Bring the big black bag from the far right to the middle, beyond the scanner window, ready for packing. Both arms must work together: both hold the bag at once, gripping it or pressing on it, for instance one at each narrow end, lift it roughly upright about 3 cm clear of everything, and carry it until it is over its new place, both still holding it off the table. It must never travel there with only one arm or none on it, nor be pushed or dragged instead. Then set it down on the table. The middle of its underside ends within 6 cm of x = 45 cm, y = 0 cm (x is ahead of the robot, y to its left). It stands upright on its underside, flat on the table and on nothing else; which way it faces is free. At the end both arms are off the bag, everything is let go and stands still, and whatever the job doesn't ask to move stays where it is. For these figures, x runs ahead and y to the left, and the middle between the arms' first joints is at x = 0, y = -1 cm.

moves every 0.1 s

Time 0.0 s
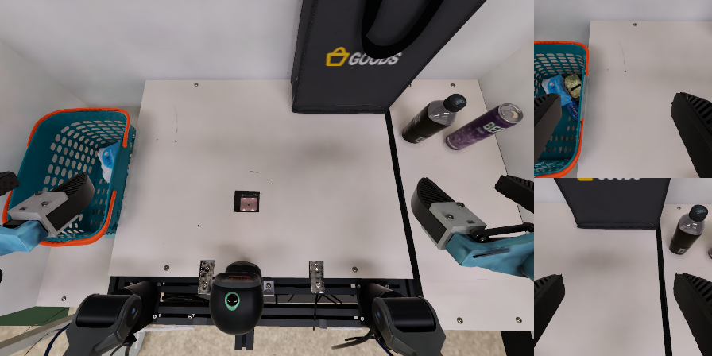C574 R563568271499565576600500502094 L424570271505564577600497496094

R497499510499501504460 L511502510499499496460
R494498520497502508460 L522505520498498491460
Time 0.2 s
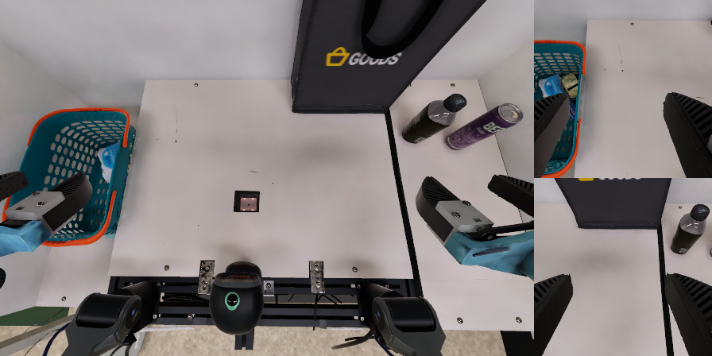C574 R563568271498565576600501501080 L425570271506564576600496495080

R493498523497502509460 L523505523498496490460
R493497527498502510460 L525504528499495489460
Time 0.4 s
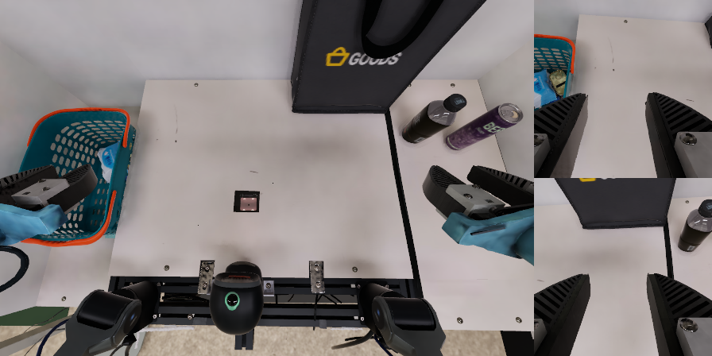C574 R561568276495568573600508500040 L430572275509566574599489498040

R494496530499503511460 L529503530499495488460
R495495534499504512468 L533503533499495486468
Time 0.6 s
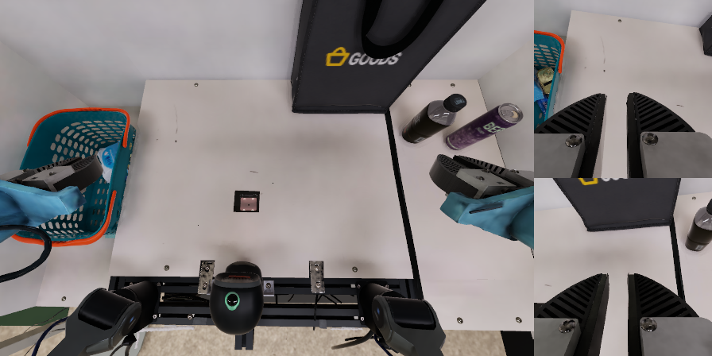C574 R560568280492569572599514498008 L434574279511567573598483501008

R497495526500503509485 L524501525500497490485
R499496526500504510500 L525499525501497490500
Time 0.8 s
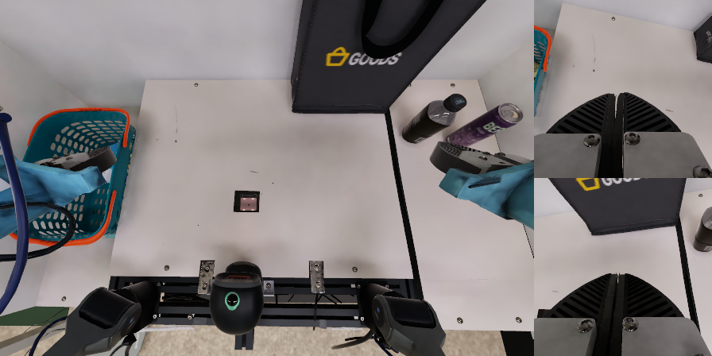C574 R560568284489570571598519496000 L438576283513568572597477504000

R501496529499505512500 L529499528500497488500
R502496534499505514500 L535498532500496486500
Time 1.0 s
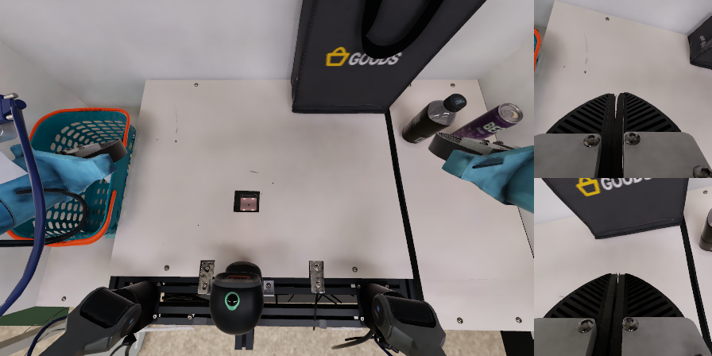C574 R560568287487570570597523494000 L441576286515568572596474505000

R501496526500504510500 L527498525501498489500
R503497526500504510500 L529499524500498488500
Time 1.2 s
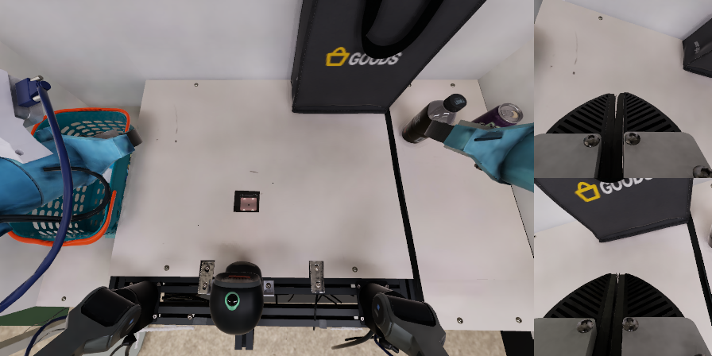C574 R560569293484571568595531491000 L446578291517568571594468509000

R506497529500505511500 L532499526500498487500
R508497534500507514500 L537500530499497485500
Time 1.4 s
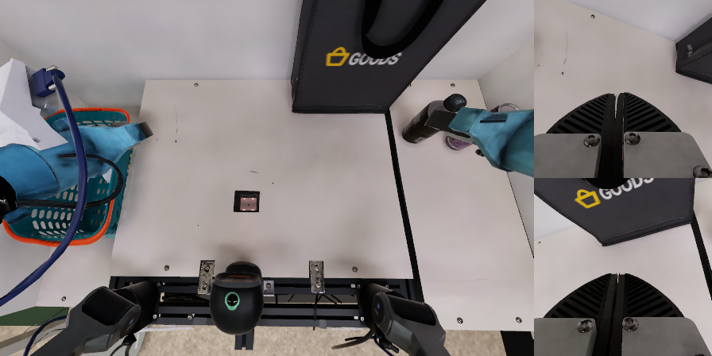C574 R561569297481571568592537488000 L450579295520568571592463510000

R506498526501505510500 L529498523500498488500
R508498526501506511500 L529498523500498488500
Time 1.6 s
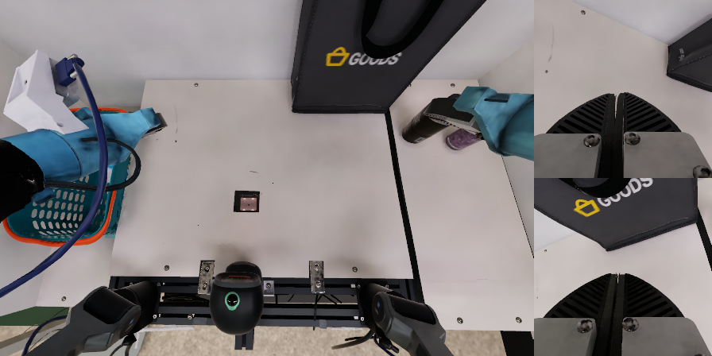C574 R562570302479570568589542485000 L454580299522568570590457513000

R511498529501506512500 L532498525500497487500
R514498534501507514500 L537499529500497485500
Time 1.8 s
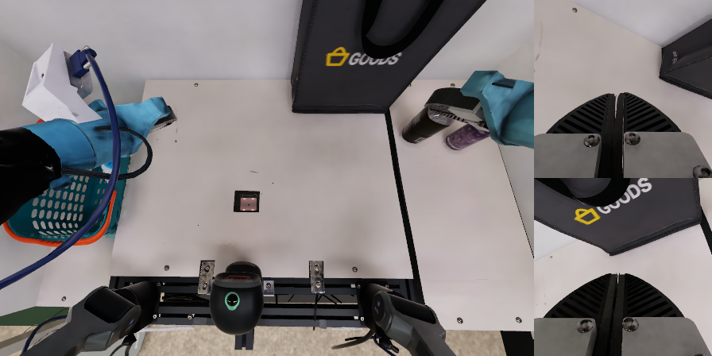C574 R564570306476569568586548481000 L458581303525567570587453515000

R516500535500508515500 L539500531499497484500
R518500534500508515500 L540500532499497484500
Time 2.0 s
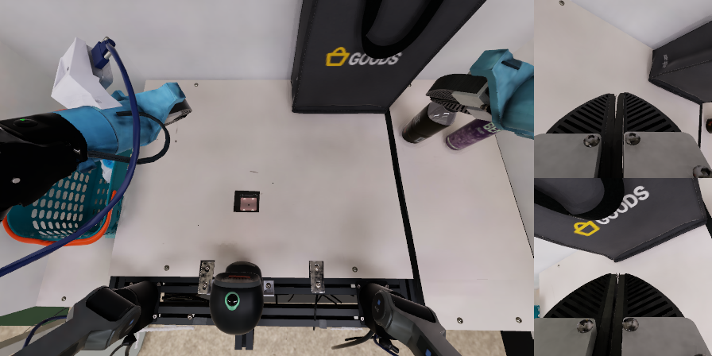C574 R566571311473568568581554477000 L464583308528567569583447518000

R519500532501508515500 L538499530499497484500
R522501532501508515500 L538499530499497484500
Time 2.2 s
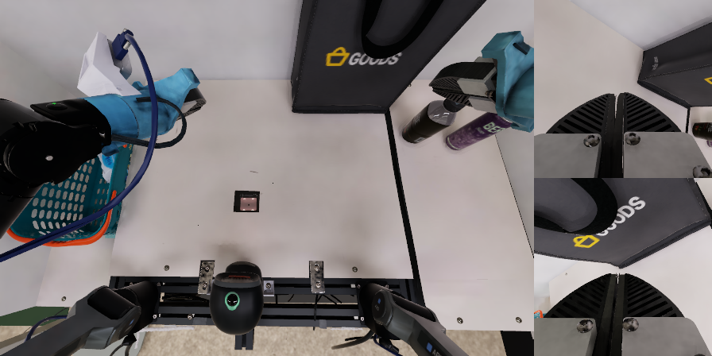C574 R569572316470567569575561474000 L469584313531566569578441521000

R524501532502509515500 L539499530499497484500
R524501530502508514500 L537499529500497485500
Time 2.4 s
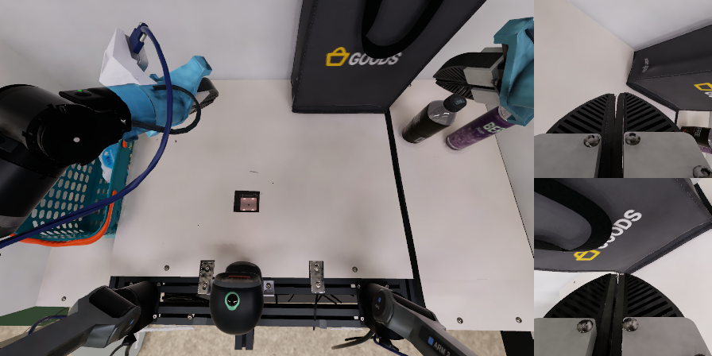C574 R573573321468564570569566470000 L475585317535564568573436524000

R526502529502509515500 L537499529500496485500
R529502528502509515500 L538499530499496484500
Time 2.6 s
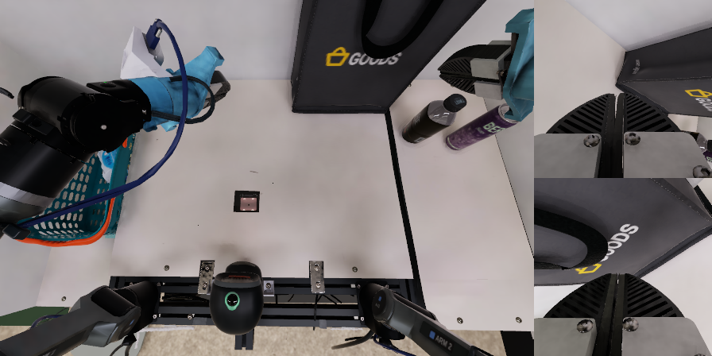C574 R577574326466562571561572467000 L480587322537563568568431526000

R528502526502509514500 L536498528499497485500
R531503525502509514500 L536498528499497485500
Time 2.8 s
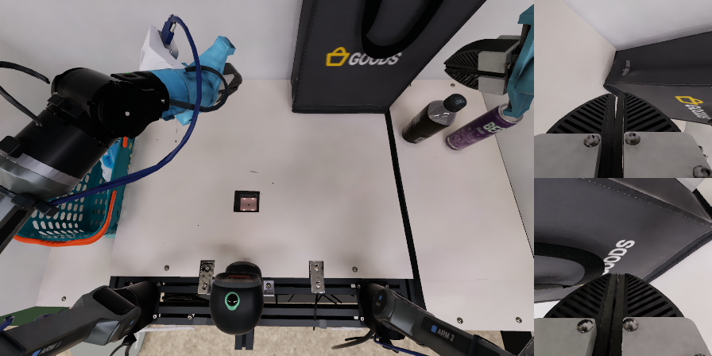C574 R582576330465559573554576464000 L485588327540561568562427529000

R533504524502509515500 L537498528499497484500
R532504522503509514500 L535497526500497485500
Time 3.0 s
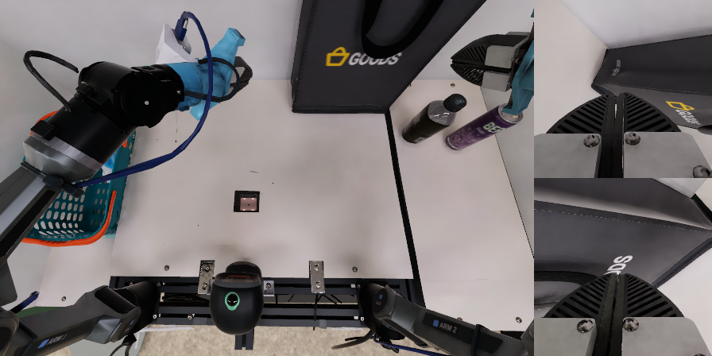C574 R587577334464556575546580462000 L490590331543559568556423531000

R534505520503509515500 L535497527500496485500
R535505519503509514500 L535497527499496485500
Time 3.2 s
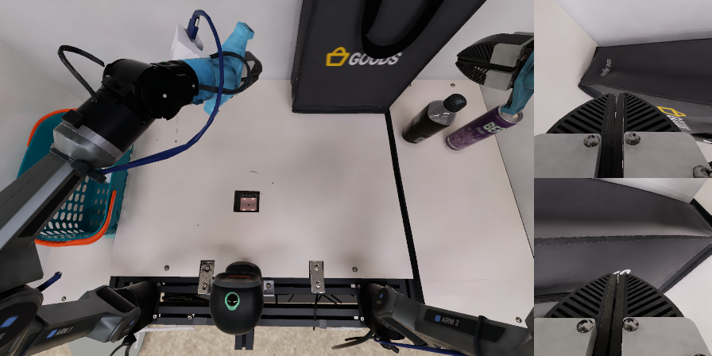C574 R593579337463553577537584460000 L495591335545557568550420534000

R535504518503508513500 L533496526499497486500
R524501512503506509500 L523495517500498490500
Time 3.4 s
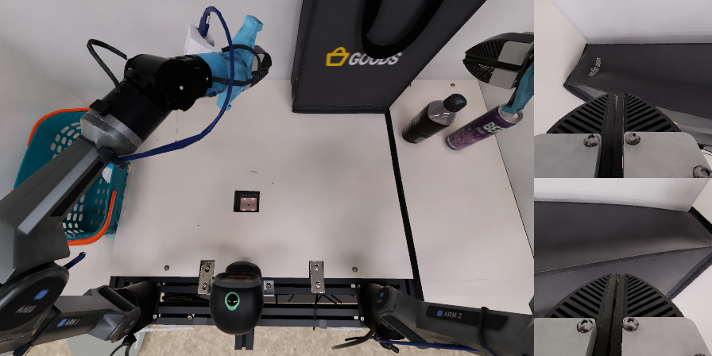C574 R598581339463550579529586459000 L499592339547556568545418536000

R520500509503505508500 L520495514501498491500
R518499507503504507500 L519494513501498492500
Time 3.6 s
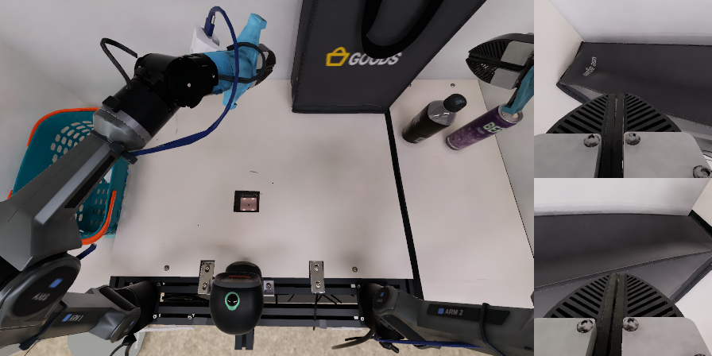C574 R600581340463548579526588459000 L501593341548555568543417537000

R519499507503505507500 L519493513501498492500
R517500506502504506500 L518494511501499492500
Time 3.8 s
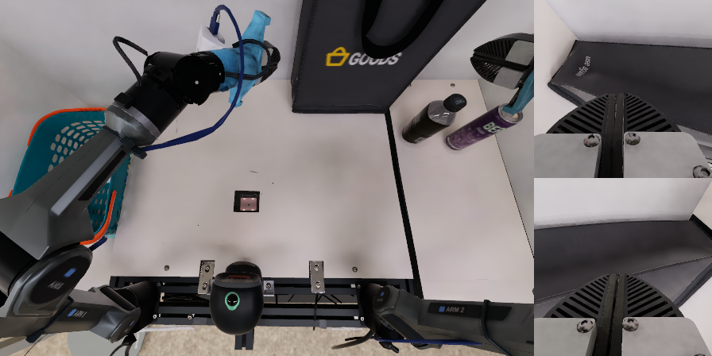C574 R604582342463545581521589459000 L504593343549554569539416538000

R514500505502503505500 L515494509501499493500
R512498504502503504500 L513493508501499494500
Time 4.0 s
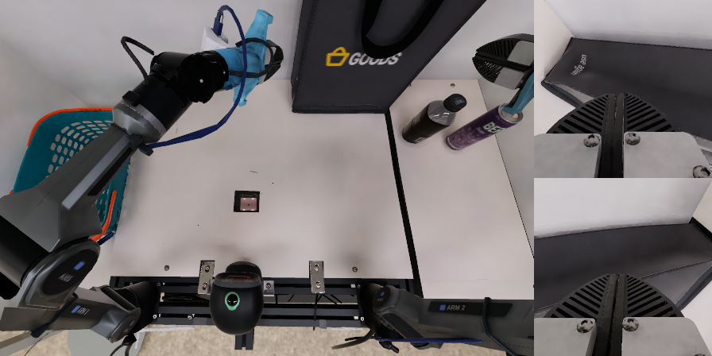C574 R606583342463544582518590459000 L506594345550553569536415539000

R511498503502503504500 L512492507502499495500
R511498503502502503500 L512492507502499495500
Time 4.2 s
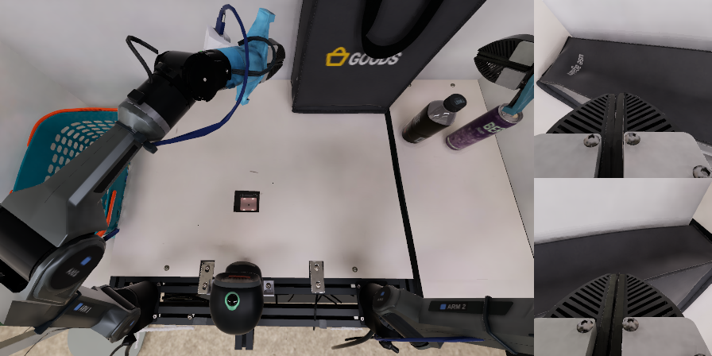C574 R607583343463543582516590460000 L507594346550552569535415539000

R511498503502502503500 L512492507502499495500
R510498503502502503500 L512493506501500495500
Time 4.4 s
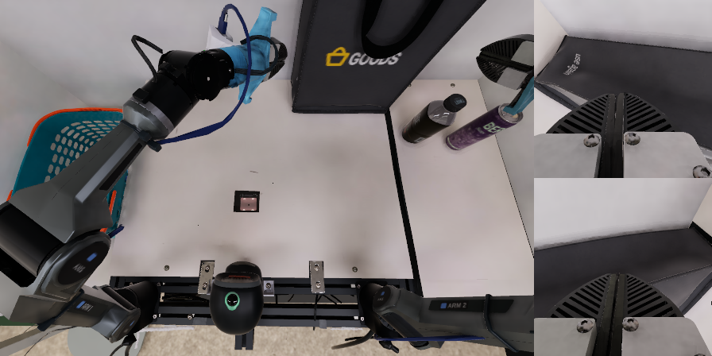C574 R609584343464543583514590460000 L508594347551552569534414539000

R507498501502502503500 L509493504502500496500
R504497501 L507492502502500497500
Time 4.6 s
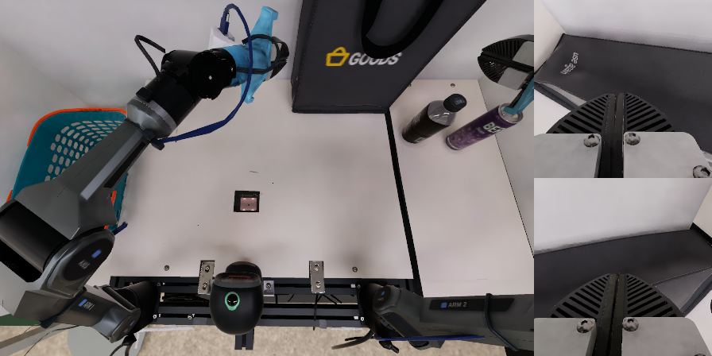C574 R610584344464542583513591460000 L508594347551551569532414540000

R503496500 L506492501502500498500
R502498500 L505492501502500498500
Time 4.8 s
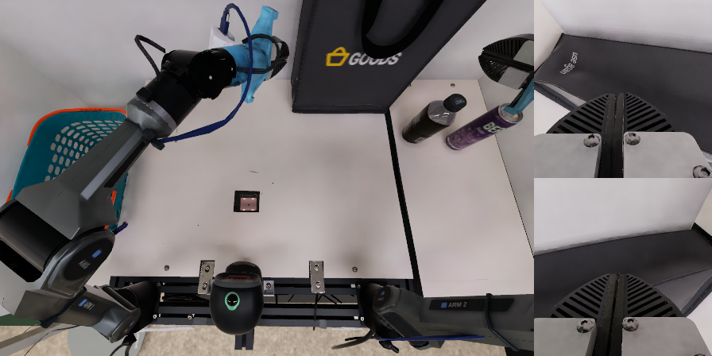C574 R610583344464541584512591460000 L509594347551551569532414540000

R502498500 L505492501502500498500
R503498500 L505493501
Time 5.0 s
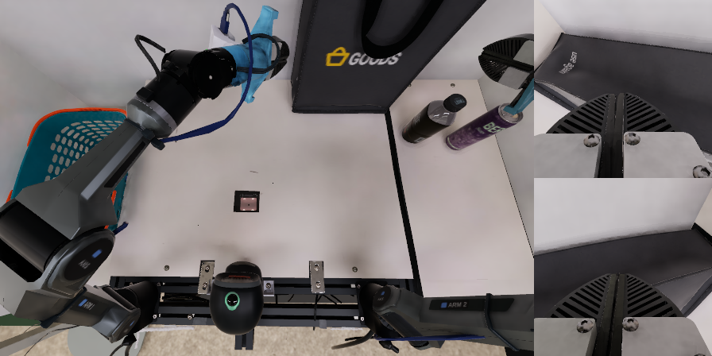C574 R610583344464541584512591460000 L509594347551551569532414540000

R503498500 L505493501
R502498500 L505493501
R502498500 L505493501
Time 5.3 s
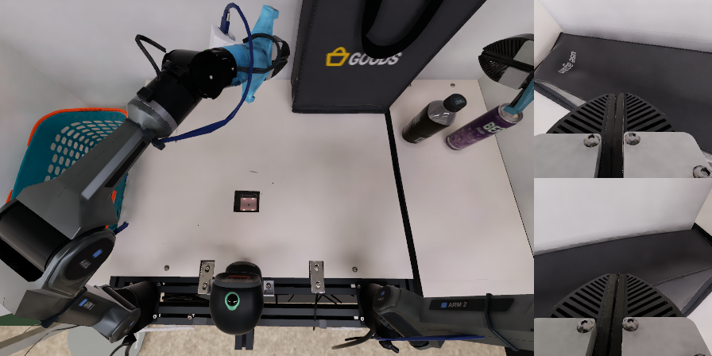C574 R610583344464541584512591460000 L509594347551551569532414540000

R503498500 L504494501
R503498500 L503495501
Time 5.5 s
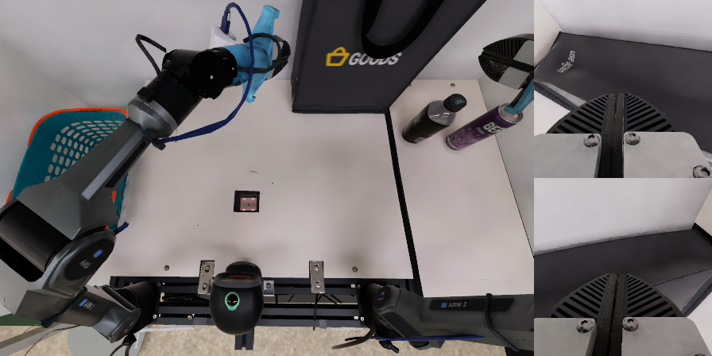C574 R610583344464541584512591460000 L509593347552550569531414540000

R502498500 L503495501
R502498500 L503495501
R503498500 L502495501
R503498500 L503495501
R502498500 L503495501
R502498500 L502495501
R503498500 L502495501
R502498500 L503495501
R502498500 L503495501
R503498500 L502495501
R503498500 L502495501
R502498500 L502495501
R502498500 L503495501
R502498500 L503495501
R502498500 L502496501
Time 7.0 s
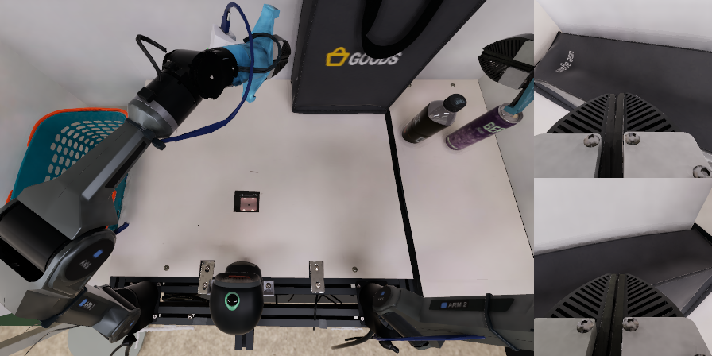C574 R610583344464541584512591460000 L509593347552550569531413539000

R502498500 L502496501
R503499500 L502496501
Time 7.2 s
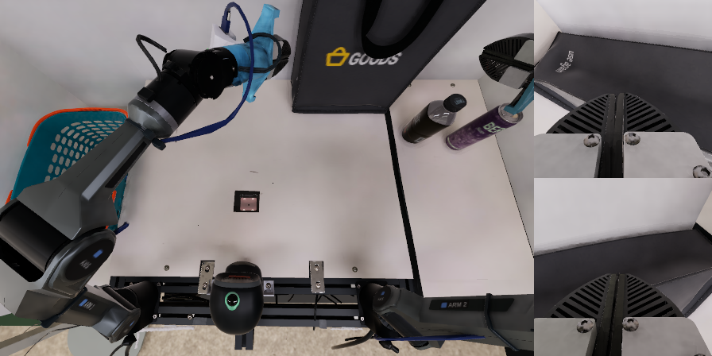C574 R610583344464541584512591461000 L509593347552550569531413539000

R502499500 L502496501
R501500500 L502497501
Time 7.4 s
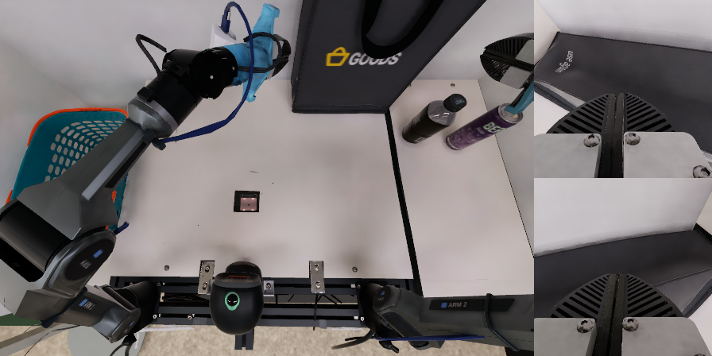C574 R610583344464540584511591461000 L509593348552550569531413539000

L502497501
L502497500
R494502510500499499500 L506497507502501498500
R487503520 L509498513503502498500
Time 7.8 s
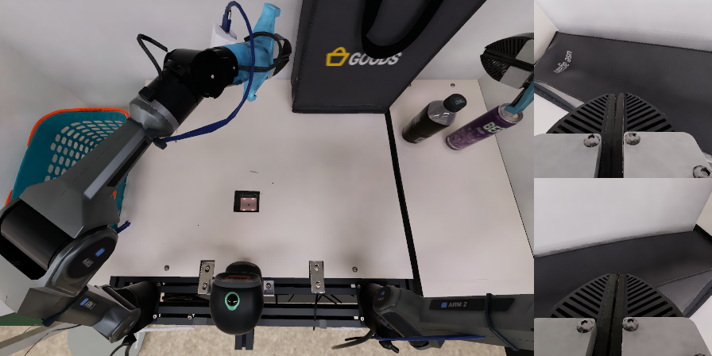C574 R610583345464540584511591461000 L510593348552549569531413538000

R480503530500498500500 L512499520504503497500
R473504536499497500500 L512500523504504497500
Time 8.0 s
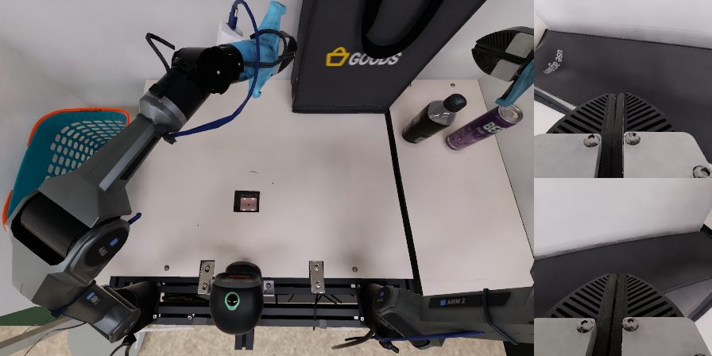C574 R606584350463540584511592461000 L514593351555547569530412536000

R479503527 L508500518503503497500
R483503524499498499500 L506500517503502498500
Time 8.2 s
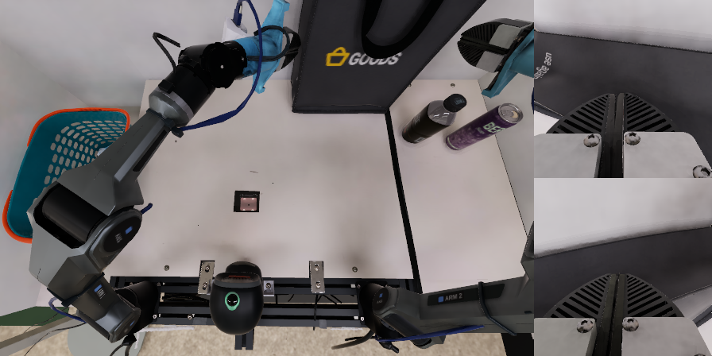C574 R602585355461540583512591461000 L515594355557545569529411534000

R483503524 L507500516502503498500
R479502523500496499500 L515499516503502498500
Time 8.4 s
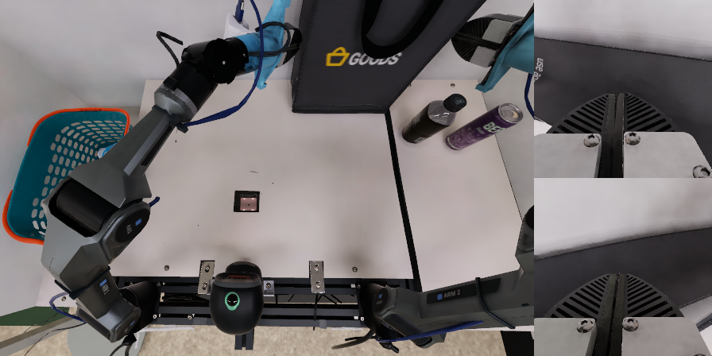C574 R600585357461541583512591461000 L516594357557543570529410532000

R474502520500494499500 L523500514503502497500
R468501513500492499500 L526500508502501497500
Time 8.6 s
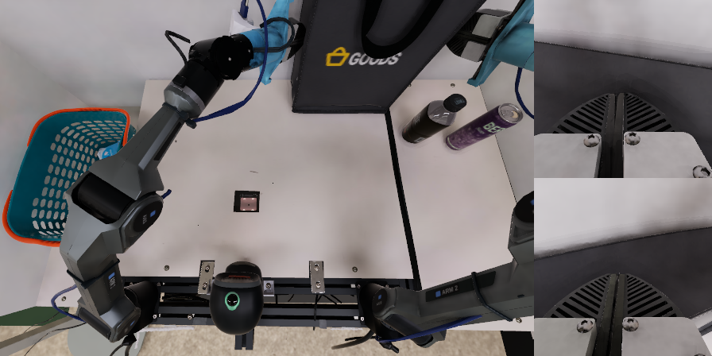C574 R596586362458540581513591462000 L520594361559540570526408530000

R466500506500492499500 L528501500502501498500
R463500501500491499500 L527501492502501499500
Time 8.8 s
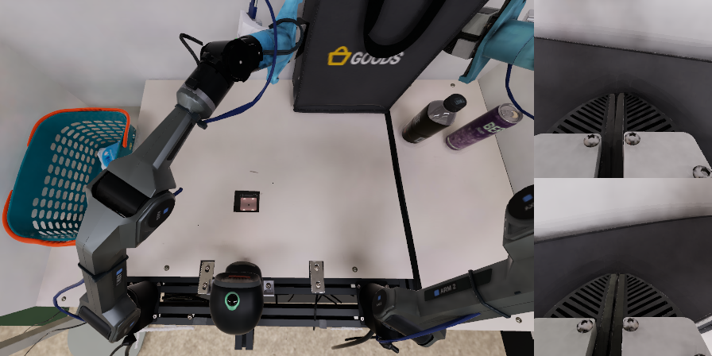C574 R592586363457540581514591462000 L523594362559539571525408529000

R460500497499489498500 L526500489502501499500
R456499496499488499500 L527498486
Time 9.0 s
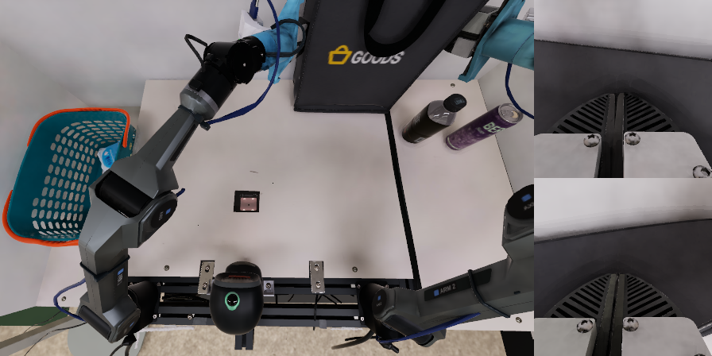C574 R593586364458540581515592463000 L523594363558538572525407529000

R451498494499486500500 L530498484
R451492492498486500500 L529491482501503499500
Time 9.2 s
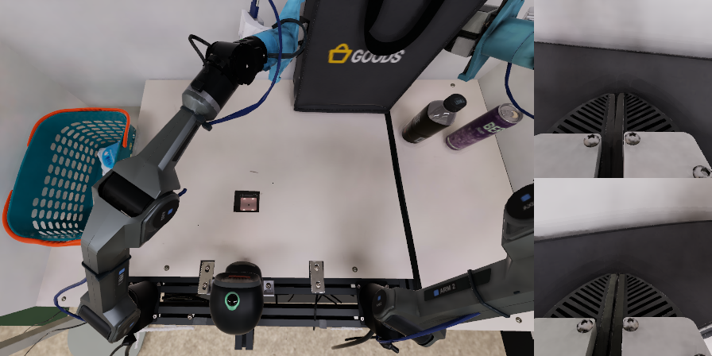C574 R593585364458540582515592463000 L523594363556538573525408529000

R451485491498486500500 L529485481500504498500
R450476488498486500500 L527475478500505498500
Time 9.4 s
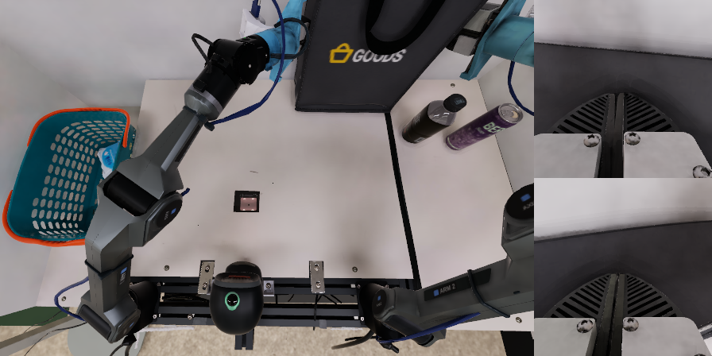C574 R593584364459541582516591463000 L524594363556539573526408529000

R449468484498485501500 L525464475501505497500
R446464480498485502500 L523458470502505497500
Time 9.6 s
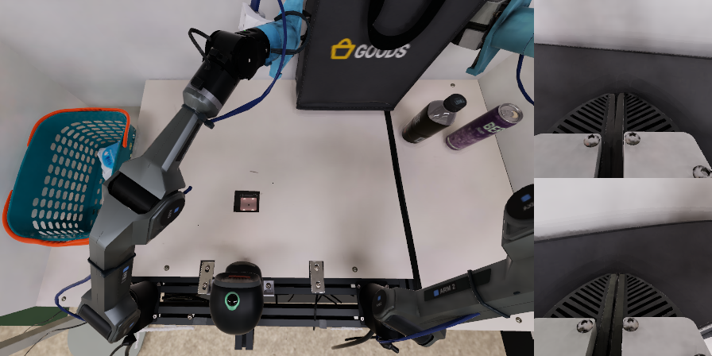C574 R593580364459541582517591463000 L523590363555539573526408530000

R446464476498486502500 L523456466501505497500
R449475479498486502500 L525466468501505497500
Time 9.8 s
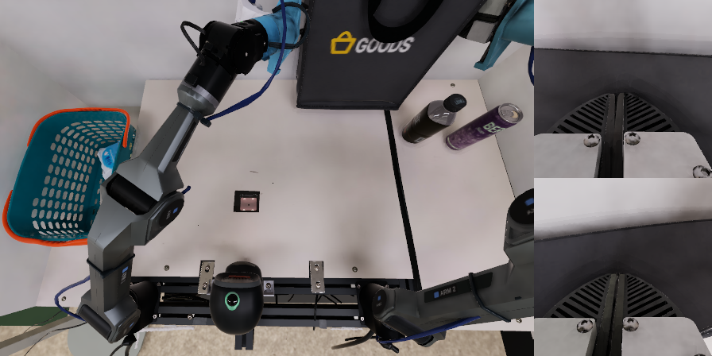C574 R591575362459540582517592464000 L522586362554540574526408530000

R453485484498486502500 L528473470501506497500
R455493488497487502500 L530480473502506496500
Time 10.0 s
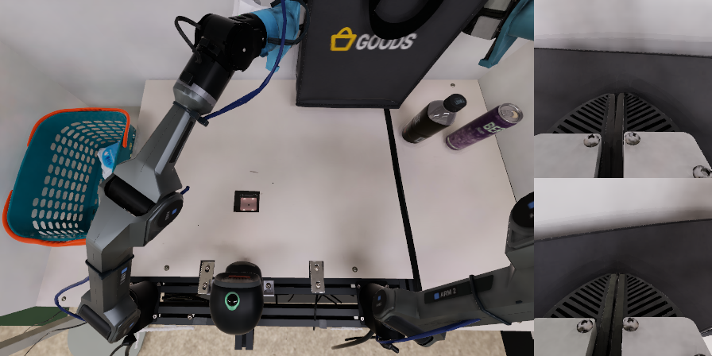C574 R590573361458540582517592464000 L521584361554540574526408530000

R456496489497487502500 L531483474502507496500
R456496490497487502500 L532484475502507496500
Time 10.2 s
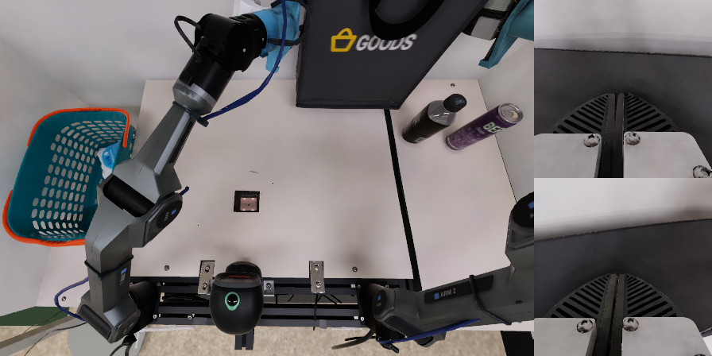C574 R590573361458540581517591463000 L521584361554541574527409531000

R456495490498487502500 L532483475502507496500
R456495490498487502500 L532482475502507496500
